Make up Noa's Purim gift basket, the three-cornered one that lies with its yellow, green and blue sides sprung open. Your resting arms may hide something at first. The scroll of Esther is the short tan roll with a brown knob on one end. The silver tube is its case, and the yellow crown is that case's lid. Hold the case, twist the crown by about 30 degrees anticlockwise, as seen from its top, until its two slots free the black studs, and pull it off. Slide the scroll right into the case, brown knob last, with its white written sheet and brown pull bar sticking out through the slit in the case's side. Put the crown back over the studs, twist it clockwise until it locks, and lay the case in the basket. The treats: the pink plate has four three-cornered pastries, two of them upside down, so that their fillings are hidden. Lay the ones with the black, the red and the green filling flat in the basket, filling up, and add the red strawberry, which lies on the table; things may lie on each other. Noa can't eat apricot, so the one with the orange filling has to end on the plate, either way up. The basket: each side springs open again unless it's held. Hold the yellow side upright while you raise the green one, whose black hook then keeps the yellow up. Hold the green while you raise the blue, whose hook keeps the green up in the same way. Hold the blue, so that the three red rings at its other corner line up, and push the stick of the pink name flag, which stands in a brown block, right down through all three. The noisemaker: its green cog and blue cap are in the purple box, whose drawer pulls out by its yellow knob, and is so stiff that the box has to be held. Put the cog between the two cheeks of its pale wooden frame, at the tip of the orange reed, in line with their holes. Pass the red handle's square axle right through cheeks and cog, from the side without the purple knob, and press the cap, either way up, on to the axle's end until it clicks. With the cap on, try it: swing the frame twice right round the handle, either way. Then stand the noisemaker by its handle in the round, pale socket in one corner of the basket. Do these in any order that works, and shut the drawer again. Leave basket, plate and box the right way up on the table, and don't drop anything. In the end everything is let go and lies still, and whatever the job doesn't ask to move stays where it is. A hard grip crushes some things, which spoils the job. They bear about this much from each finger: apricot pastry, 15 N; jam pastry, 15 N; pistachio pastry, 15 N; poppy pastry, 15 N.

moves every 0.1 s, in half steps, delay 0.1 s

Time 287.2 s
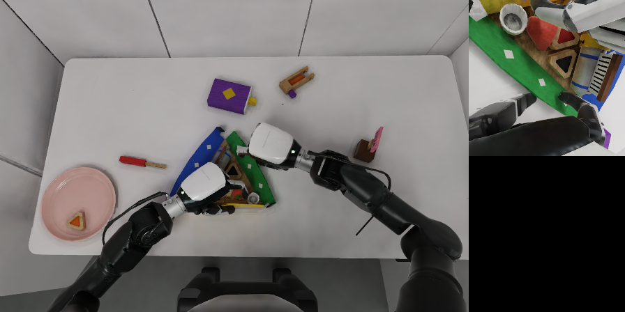C572 R505707313467594509410466527031e592671256 L497703283557580481569467565031e409689224

R476484487e509474524
R480488488
R484492490
R486498491500500498500
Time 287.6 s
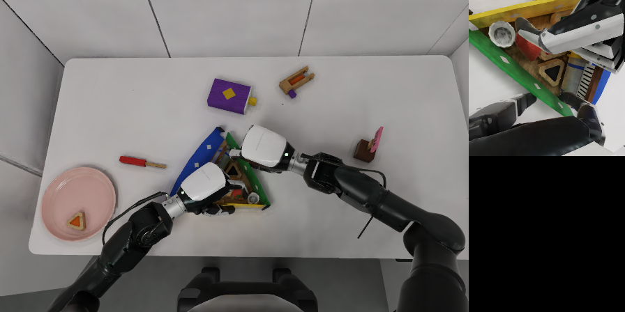C572 R501704310466594508410465527031e593668259 L497703283557580481569467565031e409689224

R486500491e499490512
R486498489e499488514
R491498492
R498498498
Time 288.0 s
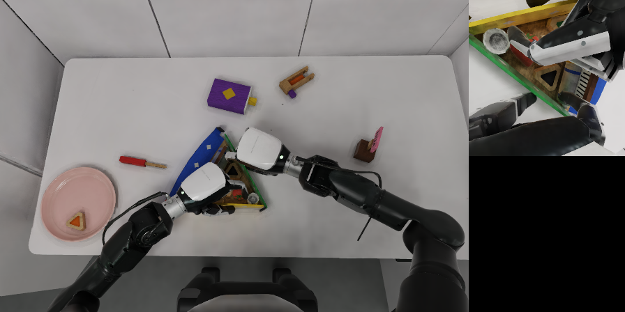C572 R499705309467594508410466527031e592668260 L497703283557580481569467565031e409689224

R498498498
R498498498
R496498497
R498498498
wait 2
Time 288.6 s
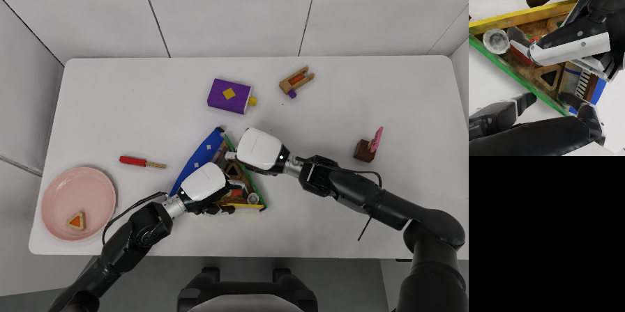C572 R499704309467594508410466527031e592667260 L497703283557580481569467565031e409689225

L497454495507502497500
L494406491511502496500
L457422522507496495500
L422468551498488498500
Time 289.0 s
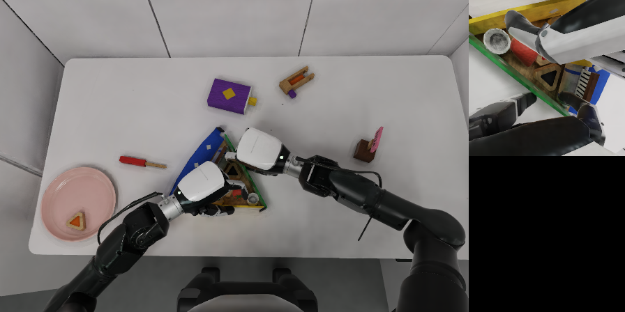C572 R499704309467594508410466527031e592667260 L496693282559579481569463563031e407687225

L397502572498482502500
L396504574502484500500
L405510580502484500489
L412518586502480502489
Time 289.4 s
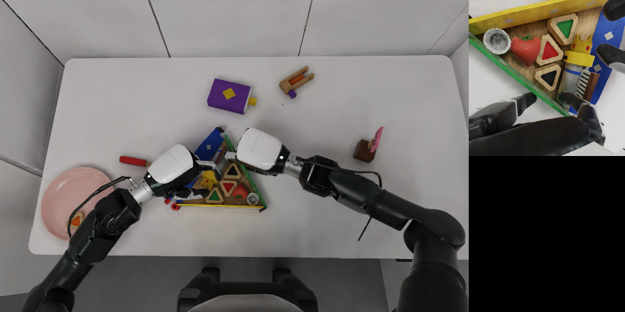C572 R499704309467594508410466527031e592667260 L480692294562577485562463569027e399682227

L426528589501478504487
L439532587499480506491
L459538569497484505491e499488533
L473540551499488504495e500490529
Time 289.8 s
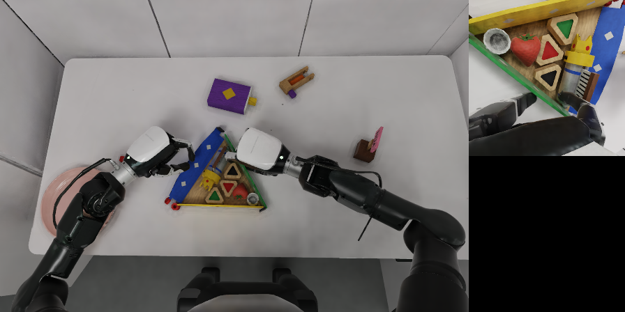C572 R499704309467594508410466527031e592667260 L466697310561579493553465577004e397679231

L486544528499494504500
L490546518
L496540507
L502538500498500500500
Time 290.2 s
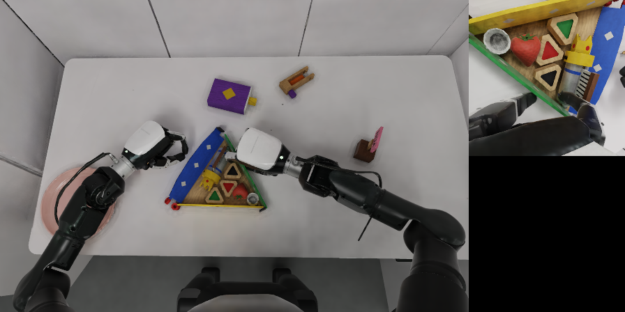C572 R499704309467594508410466527031e592667260 L462705316560580496550466580000e398678234

L505530497e494494507
L505526497e490488508
L501518496
L496506499
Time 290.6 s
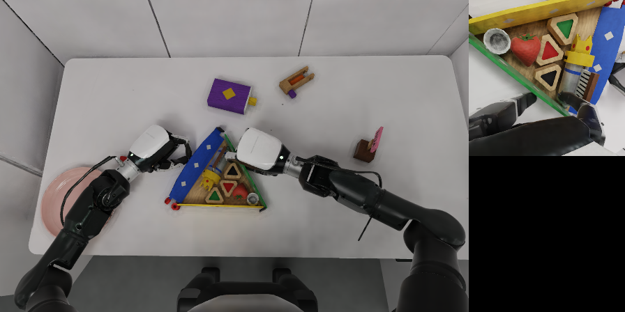C572 R499704309467594508410466527031e592667260 L464710315560579495550467580000e398678235

hold
hold
hold
L512498492
L526494483
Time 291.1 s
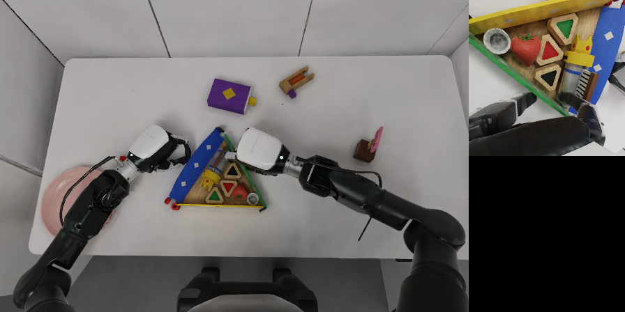C572 R499704309467594508410466527031e592667260 L463710315560580495550467580000e398678236

L531482480502502498500
L527476479e491494496
L525486479e490492498
L520494482
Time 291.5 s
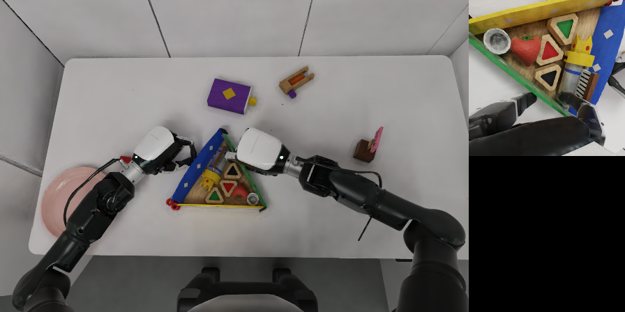C572 R499704309467594508410466527031e592667260 L468707313561579496550465579000e397678235

L517496487
L512498490
L512500490498500502500
L512502490
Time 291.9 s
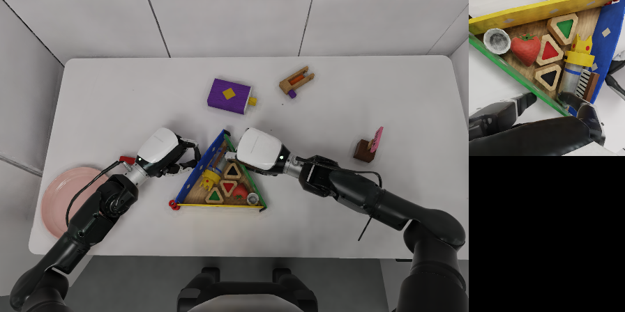C572 R499704309467594508410466527031e592667260 L471705311561579496550465579000e397677234

L515502487
L517504487500498502500
L515506489
L510504490
